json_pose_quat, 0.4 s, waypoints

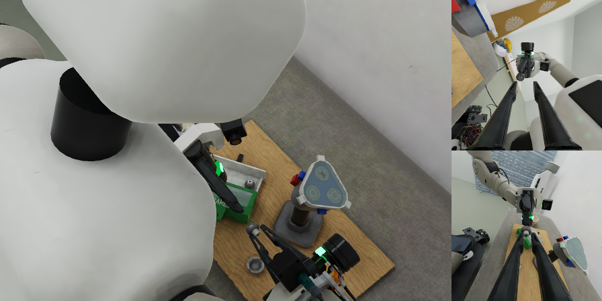R 171 -54 180, 5 99 -12, 96 -1 28, 9. L 173 6 186, 4 -99 10, -27 8 96, 25. Camera -46 -261 819, 34 44 -83, 79 -61 0
{"right": {"position": [0.171, -0.054, 0.180], "rotation": [0.384, -0.466, -0.587, -0.539], "gripper": 0.009}, "left": {"position": [0.173, 0.006, 0.186], "rotation": [0.732, 0.668, -0.075, 0.115], "gripper": 0.025}}

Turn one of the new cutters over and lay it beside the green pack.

{"right": {"rotation": [0.384, -0.466, -0.588, -0.538], "gripper": 0.000}, "left": {"position": [0.173, 0.029, 0.208], "rotation": [0.731, 0.669, -0.076, 0.114], "gripper": 0.024}}
